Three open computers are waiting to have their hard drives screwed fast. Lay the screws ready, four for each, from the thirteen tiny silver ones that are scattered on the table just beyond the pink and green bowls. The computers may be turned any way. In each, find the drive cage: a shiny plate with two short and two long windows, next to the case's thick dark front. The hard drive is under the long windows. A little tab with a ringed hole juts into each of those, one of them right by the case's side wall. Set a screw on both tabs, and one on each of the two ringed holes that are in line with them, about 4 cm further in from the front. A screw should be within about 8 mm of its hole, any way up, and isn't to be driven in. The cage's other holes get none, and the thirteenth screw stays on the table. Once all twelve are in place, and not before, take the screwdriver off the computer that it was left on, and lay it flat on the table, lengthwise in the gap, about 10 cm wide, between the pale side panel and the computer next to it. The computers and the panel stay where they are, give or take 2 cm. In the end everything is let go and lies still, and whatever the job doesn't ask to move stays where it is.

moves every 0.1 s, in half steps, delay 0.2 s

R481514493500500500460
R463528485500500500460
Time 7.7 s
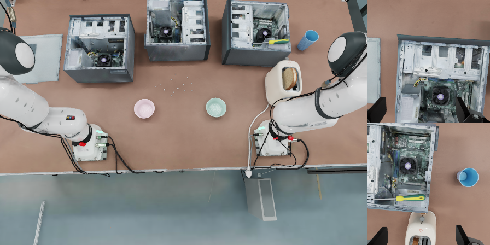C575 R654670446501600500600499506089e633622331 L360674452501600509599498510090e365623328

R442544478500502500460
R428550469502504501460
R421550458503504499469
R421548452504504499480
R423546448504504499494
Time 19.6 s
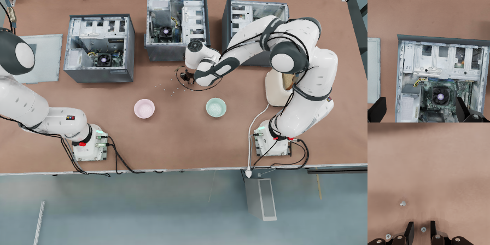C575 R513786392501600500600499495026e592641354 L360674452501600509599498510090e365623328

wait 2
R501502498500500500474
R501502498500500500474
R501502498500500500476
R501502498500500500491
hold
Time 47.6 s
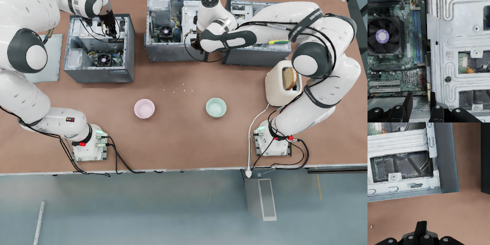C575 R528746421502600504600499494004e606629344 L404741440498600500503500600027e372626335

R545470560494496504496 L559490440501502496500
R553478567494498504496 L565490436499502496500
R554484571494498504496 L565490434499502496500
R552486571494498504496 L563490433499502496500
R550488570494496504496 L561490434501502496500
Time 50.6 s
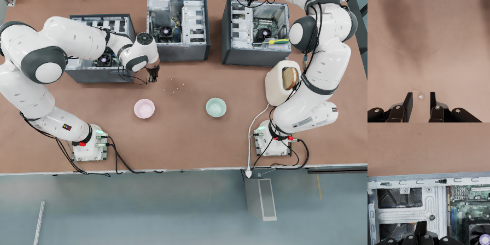C575 R598737495503600508600498493004e621647374 L461775389500600501522500598027e389630337

R499544534497496508496 L517538506
R492544523495494507496 L514534509
R491540520497494508496 L514530509
R491534520499494508496 L514526509
R492530523500496506496 L514524509
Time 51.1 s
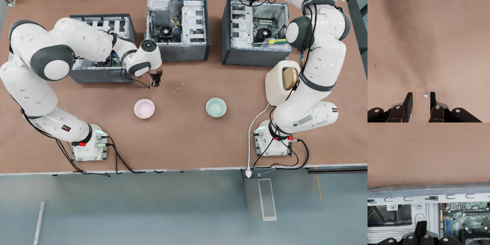C575 R601743499502600507600498493004e622653378 L462781387500600500523500597027e392633340

R493526521500496506496 L512518508
R493520521500496506496 L512514508
R493516521500496506496 L510508508
R493512519500496506496 L509506510
R493512521500496506496 L509504510
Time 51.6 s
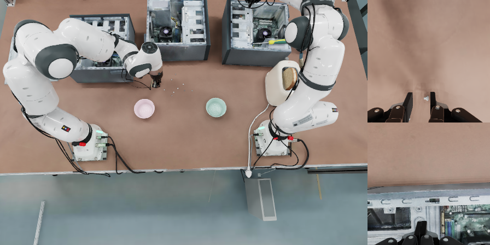C575 R600746499502600506600498493004e622655379 L463784387500600500523500597027e393634342

R492514523500496506496 L509508510
R494516523500496506496 L508512507
R497516522 L507516505
R496514518 L505518504
R497508516 L503514503
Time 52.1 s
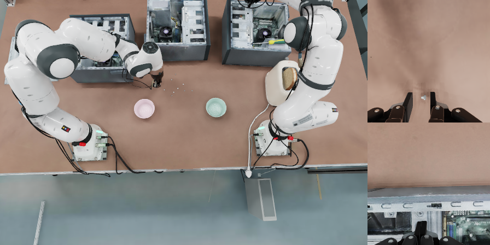C575 R600748501501600506600500495004e622656381 L464785387500600500522500598027e394635343

R496502511 L503510503
R497498509 L503504503
R496498505 L503502503
R496498505
R497498503
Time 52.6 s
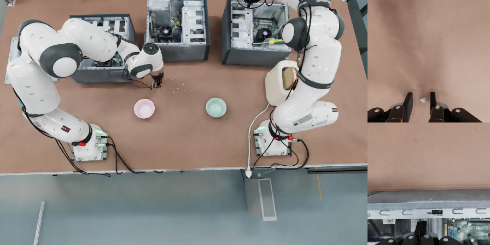C575 R600749502500600507600500495004e622658382 L464786388500600500522500598027e395636344

R499500504
hold
hold
hold
hold
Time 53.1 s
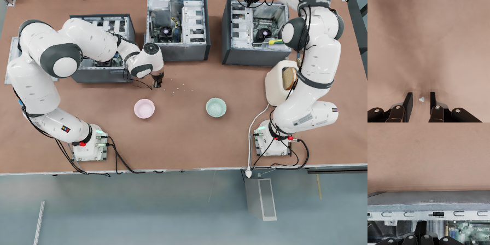C575 R600749503499600507600501495004e622659382 L464786388500600500522500598027e395636344

hold
hold
R499498497500500500523 L500498500500502500474
R499498497500500500523 L500498500500502500474
R499498497500500500522 L500498500500502500475
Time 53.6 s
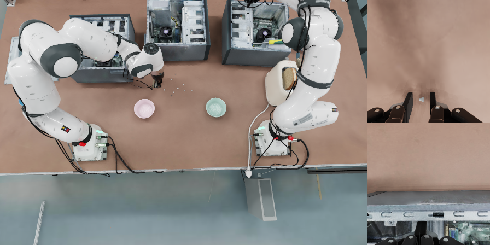C575 R600749503499600506600501495004e622659382 L464787388500600500522500598026e395636344

R499498497500500500510 L499500497500500500490
L499500497500500500494
L499500497500500500494
R499470497 L498486499500500500494
R499440497 L496472501
R483428477 L486450510
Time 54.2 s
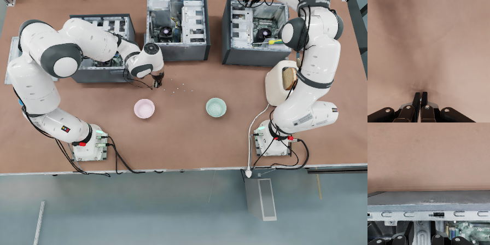C575 R599749503499600506600501495026e622659382 L464787388500600500522500598006e395636344

R465426454 L475428517
R468448453 L474432514
R459474435 L459424522498498499494
R455494421 L448422527498496499494
R469504432496506499500 L454438516
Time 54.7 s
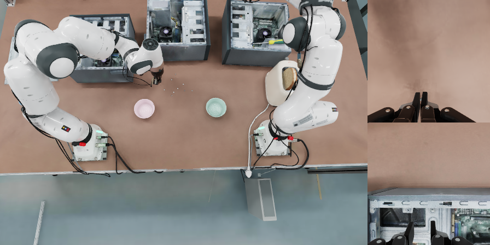C575 R594738500498600507600502497026e620654379 L463780392500600502521498598006e392634342

R463504428 L447436520496496501494
R458502424 L442434520
R468500438 L452444509
R463498430 L450438517498498499494
R457498424 L449432520498496499494
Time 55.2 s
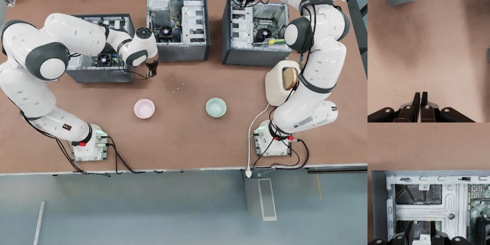C575 R586739490499600504600501497026e618648374 L456771400499600501519499598006e388630338

R469498436 L458444511
R462498427 L452438517
R459498422 L447432524496496499494
R469498436 L459444515
R463500430 L454438522
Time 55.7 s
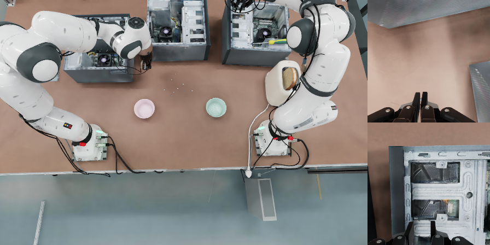C575 R578739481499600504600501497026e616643368 L449764406499600501516499599006e384628335

R458500424501504498500 L451434525497496497494
R469500436 L461444516
R465498431 L454438522
R460498427 L451434525497498497494
R472498440 L461444516
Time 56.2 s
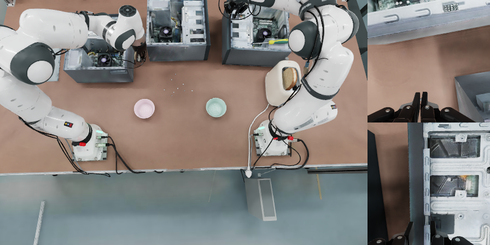C575 R569740471500600503600501497026e614638363 L442755413499600502514499599006e380626332

R466498433 L456440523497498497494
R462498427 L453436526497496497494
R472498440 L463446515
R467500431 L462452517
R464500426 L465458515
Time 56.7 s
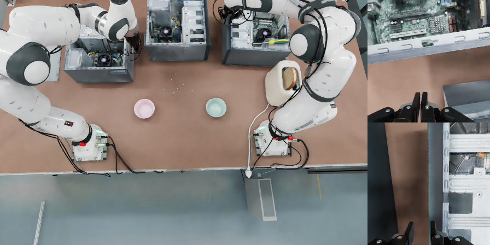C575 R561740462499600502600501497026e613635358 L434747420498600502511498599006e378625330

R455500417503504499500 L460464518495498496494
R449500410 L456468523495496496494
R447498410 L455472527495496496494
R449498410 L457478527496498494494
R450498411 L458482530496498494494
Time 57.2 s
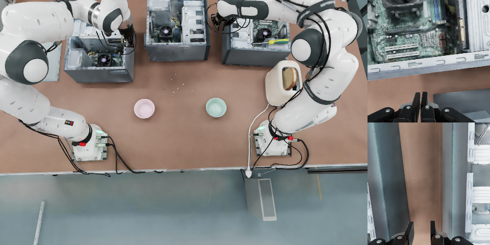C575 R550741450500600501600500496026e611633353 L427743426498600502509498600006e376624330

R452500412 L462488531496498494494
R454500412504504499500 L464490532496498494494
R454500412 L465494534495498496494
R454500414503504499500 L466496537493498495494
R454502414 L465498541493498495494
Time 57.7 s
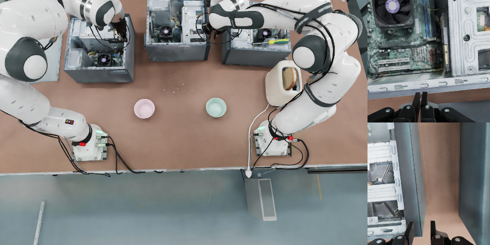C575 R538741436500600501600500496026e609630348 L418740433498600503506497600006e375625331

R453512416 L464498543493498495494
R456522419 L462500544496498494494
R458536424 L462498542496498494494
R463546430 L462498542495498496494
R466556433 L463496540495498496494
